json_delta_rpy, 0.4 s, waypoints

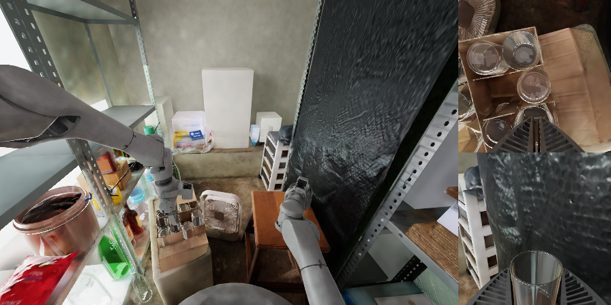R 660 -332 63, 80 -50 -34, -53 -84 -1, 56. L 521 258 -17, 1 -1 -100, -99 -12 -1, 4. Base. Camera 37 25 621, 86 0 -50, 0 -100 0

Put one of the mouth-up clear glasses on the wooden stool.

{"right": {"position": {"x": 0.2, "y": -1.3, "z": -0.6}, "rotation": {"roll": -0.2, "pitch": 0.1, "yaw": -0.1}, "grip": 0.36}, "left": {"position": {"x": -3.3, "y": 4.4, "z": -2.1}, "rotation": {"roll": 0.4, "pitch": 0.4, "yaw": 0.2}, "grip": 0.04}}
